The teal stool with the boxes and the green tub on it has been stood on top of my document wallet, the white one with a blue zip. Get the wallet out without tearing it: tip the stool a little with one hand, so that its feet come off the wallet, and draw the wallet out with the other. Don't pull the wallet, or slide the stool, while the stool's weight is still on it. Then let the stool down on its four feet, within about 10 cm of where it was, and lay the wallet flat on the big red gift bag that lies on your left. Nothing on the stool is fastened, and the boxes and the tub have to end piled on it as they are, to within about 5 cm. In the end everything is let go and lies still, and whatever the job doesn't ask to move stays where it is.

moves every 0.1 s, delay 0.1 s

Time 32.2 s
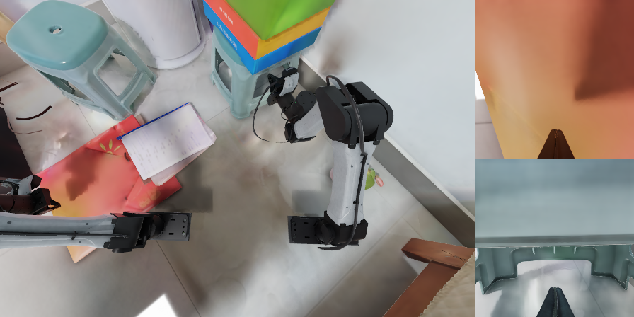C574 R532628367453493588588500547000 L339660252498600500583502555000

L509518500500501495500
L509517500500501495500
L508514500500501496500
L504508501
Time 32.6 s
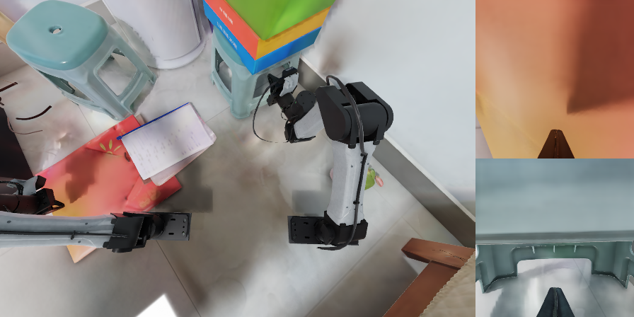C574 R532629367453494588588500547000 L341663252501600500584499555000

L502503501
L501502501
L501501501
L501501501
L501501501
L501501501
L501501501
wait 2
R501499498 L504497503500500500514
R503498495499500500500 L508494506500500500507
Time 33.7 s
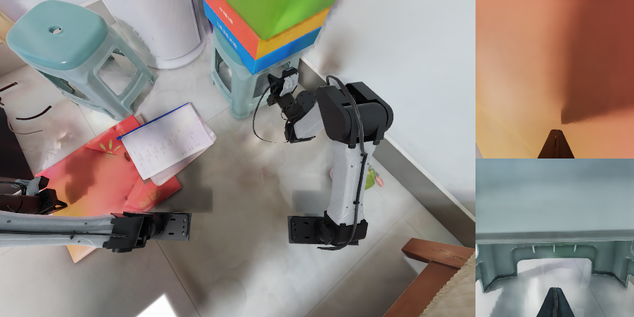C574 R532629367453494588588500547000 L341665252502600500584498554001

R506496489498500499500 L517487512500500500510
R509490486498500498500 L524479517500500500505
R512480484499500497514 L527471526500500502513
R512468485501500497507 L527468531501499504509
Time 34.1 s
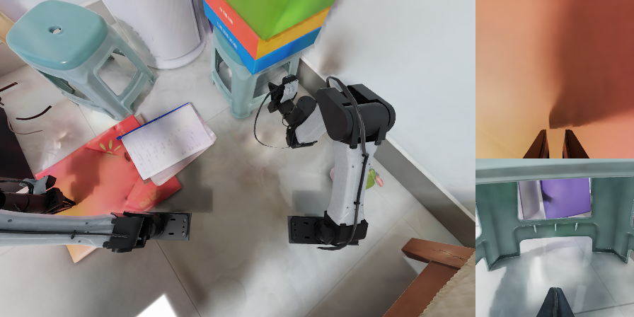C574 R534635362453503588588503547001 L347664254505600499584496554015

R509467489503499498500 L524474526501498503500
R508470488503499498507 L528481525501497502505
R508475486501499498511 L531486526500497502505
R509475485501499497505 L534486528500497503500
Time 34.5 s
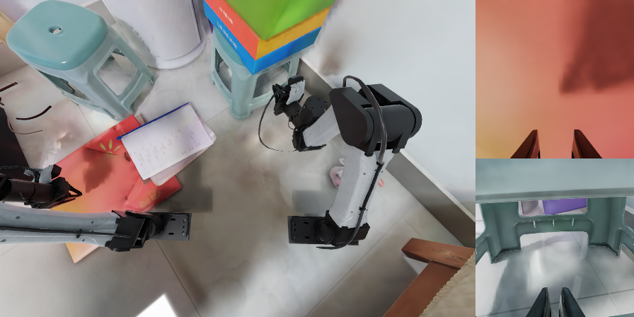C574 R538631356454510588589503546014 L358659262505600499585496553025

R510471485502499497516 L533486530501497503506
R510471484502499497516 L533486529501496503506
R510472484501499497508 L533487528501495503500
R509473485501498497514 L534488529501495503505
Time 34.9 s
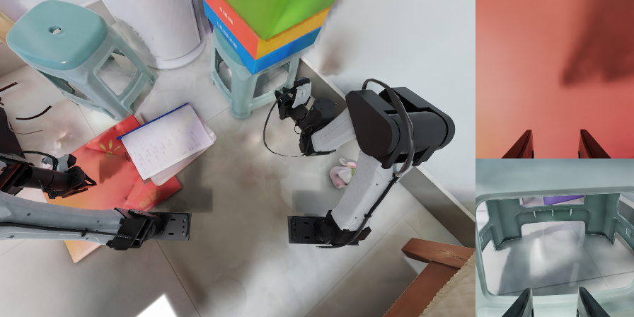C574 R541628350454516588589503546030 L369658271504600499585497552031

R508473486502498497513 L534488529501495503505
R507474487503498498506 L534488528501495502500
R505477489503498498505 L535490527501495502500
R504479492503499498505 L535491527501495502500
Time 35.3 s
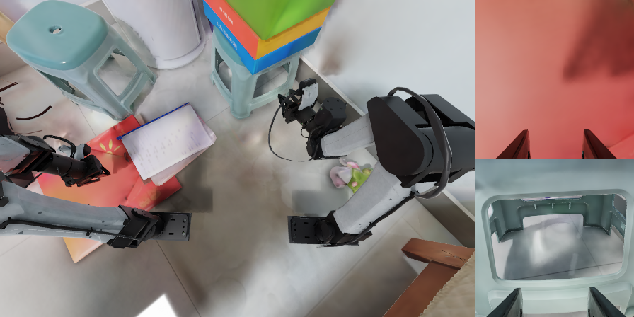C574 R544625345454520587589503546045 L380656280504600499585498553035

R503481495504499499500 L532492524501495502500
R502482498505499499500 L531496523501495503505
R502484500504499500500 L529500521501495503505
R501484501504499500500 L524500516501495502500
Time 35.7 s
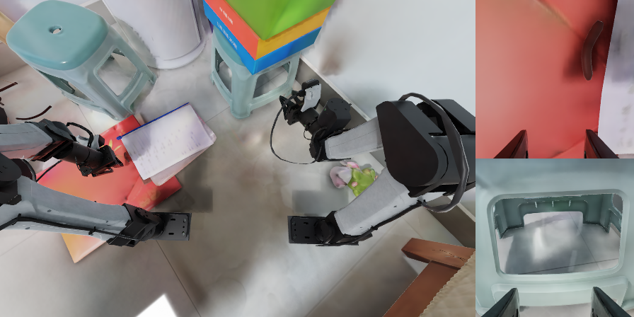C574 R545624343454522586589502546047 L389657287503600499585498553039

R500483501505499500500 L519502512500495502500
R500483501505499500500 L516505509500496502500
R500484501505499500500 L516506506500497501500
R500486501504499500500 L513509501499497500500
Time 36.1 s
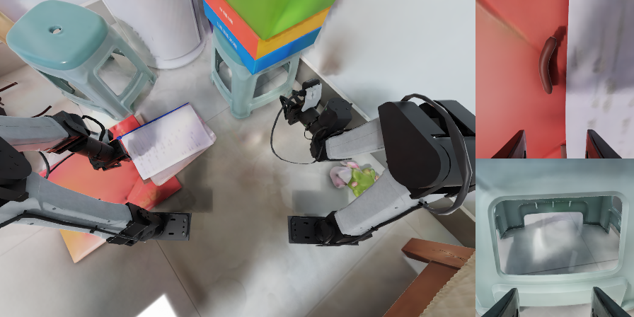C574 R545623343454521586589502546047 L394658293501600501584499554040

R500492501 L510511498498497500500
R500496501 L509511497498498499500
L509510496
L508510496
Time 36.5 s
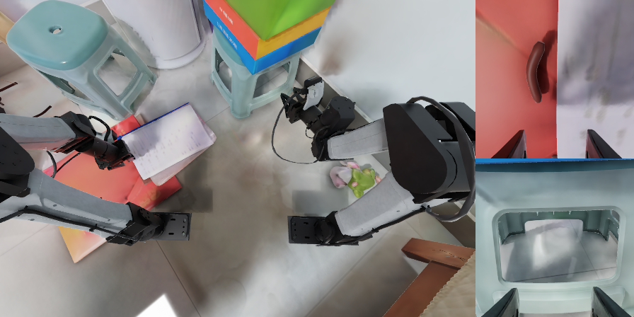C574 R545621343453519586588501547047 L395661294501600501583499556040

L508510496
L508508495
L508507496
L507504496
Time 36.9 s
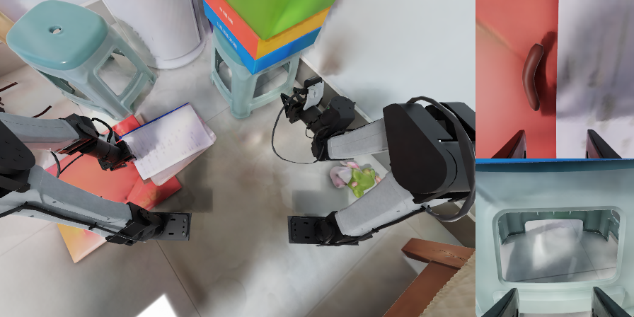C574 R545621343453519586588501547047 L396663293501600501583499556040

L507503496
L507502496
L507502497
L507502497
L507502496
